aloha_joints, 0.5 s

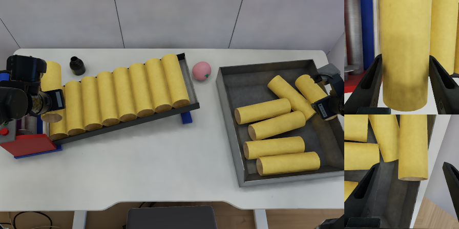R joints -18 109 -65 10 2 -42, 403 -455 166, 59 -15 -79, 29 -88 38, 75. L joints -5 107 -72 25 6 -15, 392 313 182, 50 7 -86, 18 -98 3, 54. Camera -7 3 863, 47 -2 -88, -2 -100 1
[-0.088, 1.864, -1.250, 0.437, 0.103, -0.261, 0.56, -0.306, 1.910, -1.132, 0.173, 0.041, -0.728, 0.78]

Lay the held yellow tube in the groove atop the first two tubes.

[-0.085, 1.863, -1.254, 0.438, 0.104, -0.260, 0.43, -0.321, 1.915, -1.138, 0.181, 0.032, -0.721, 0.79]
